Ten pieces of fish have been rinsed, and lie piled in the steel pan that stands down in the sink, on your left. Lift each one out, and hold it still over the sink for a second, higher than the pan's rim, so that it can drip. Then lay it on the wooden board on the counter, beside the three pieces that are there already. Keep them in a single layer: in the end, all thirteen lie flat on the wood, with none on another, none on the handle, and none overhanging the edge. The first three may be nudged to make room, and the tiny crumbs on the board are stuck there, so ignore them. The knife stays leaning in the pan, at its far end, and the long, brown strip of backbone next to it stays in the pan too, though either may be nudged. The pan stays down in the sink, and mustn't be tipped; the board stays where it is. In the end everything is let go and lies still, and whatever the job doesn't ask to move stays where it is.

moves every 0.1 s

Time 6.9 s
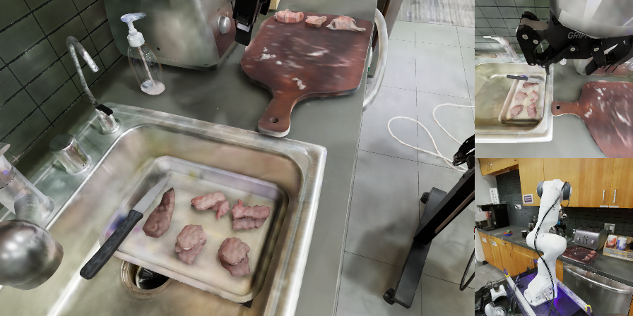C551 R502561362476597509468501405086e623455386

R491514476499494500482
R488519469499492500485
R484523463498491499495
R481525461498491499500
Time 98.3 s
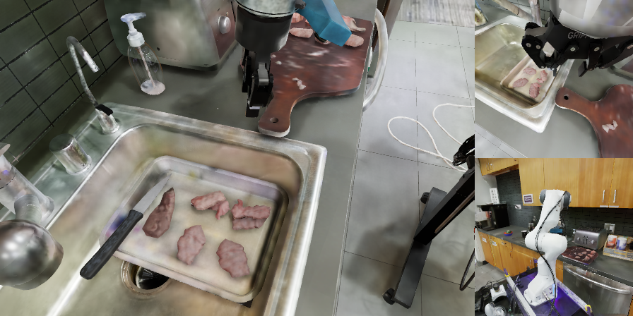C551 R499589351484599503510504401057e607467382

R469522455499495496500
R467526457499495496500
R467530459499495496500
R466536463499494496500
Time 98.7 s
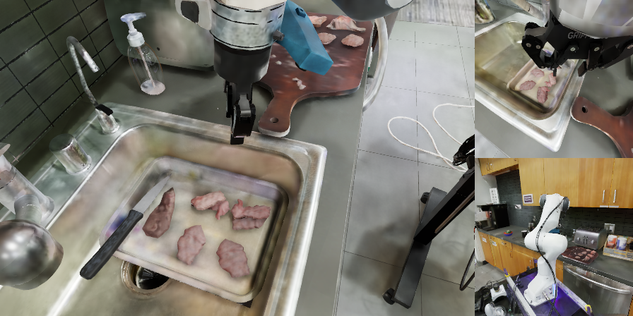C551 R492593339485599502515504401057e600475378

R467538468499494497500
R470537473499494497500
R473535479500494497500
R477530484500495497500
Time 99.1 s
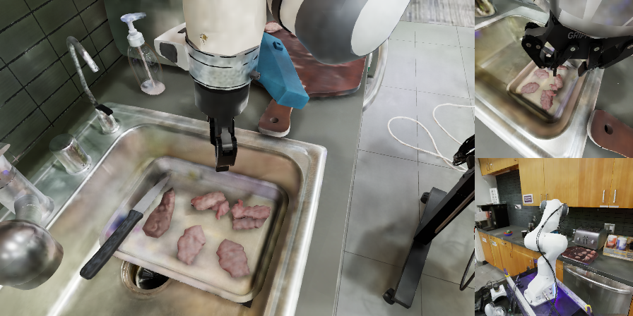C551 R486602333486599501519503402057e593486375

R481526487500495497500
R484522489500495497500
R487519491500496497500
R490517492500496497500
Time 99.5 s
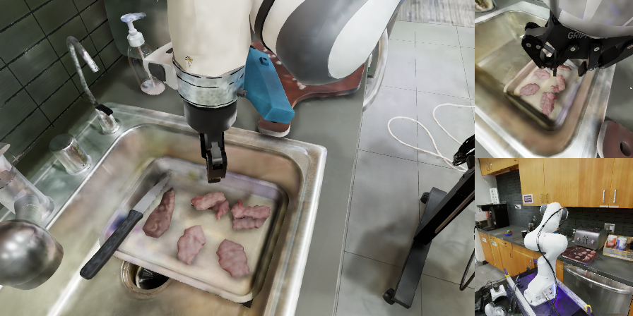C551 R482606331487599501521503402057e590492373

R491516492500496497500
R492516492499496498500
R492517492499497498500
R494516493499497498500
